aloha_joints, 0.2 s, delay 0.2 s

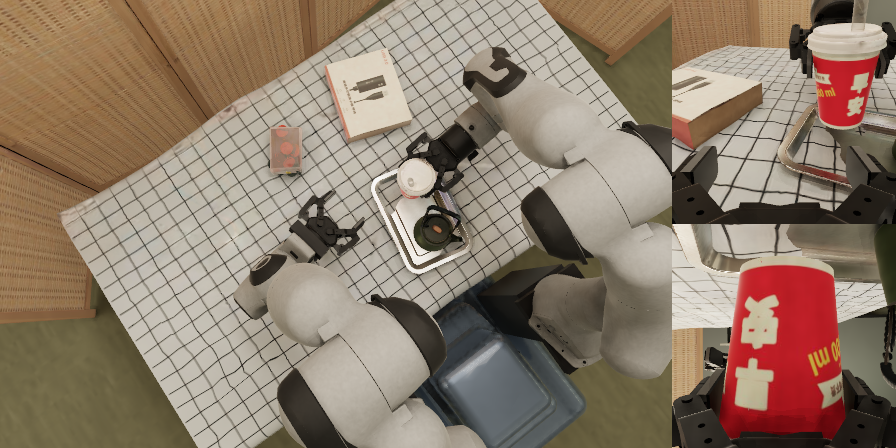R joints 31 36 -41 -131 82 81 -26, 435 -100 115, -10 95 -29, -99 -10 4, 70. L joints -14 29 17 -137 -100 100 119, 472 57 96, 21 -94 -25, -98 -22 0, 85. Camera 318 198 1198, 12 -9 -99, -55 -83 0
[-0.243, 0.509, 0.290, -2.397, -1.742, 1.738, 2.074, 1.00, 0.541, 0.621, -0.724, -2.281, 1.437, 1.416, -0.457, 0.83]

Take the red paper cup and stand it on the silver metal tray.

[-0.244, 0.487, 0.295, -2.427, -1.740, 1.725, 2.081, 1.00, 0.484, 0.645, -0.668, -2.304, 1.479, 1.439, -0.526, 0.83]
